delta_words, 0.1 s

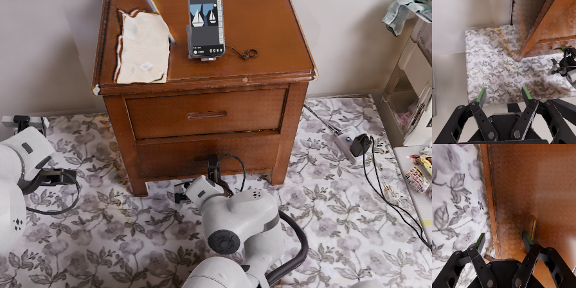R -10 992 636, -8 51 86, -4 -86 51, 91. L -363 743 454, -1 89 46, 100 1 1, 90. Camera 1123, 0 80 60, 100 0 0

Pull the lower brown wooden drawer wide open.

R left 2 down 5 away 6 tipaway 1
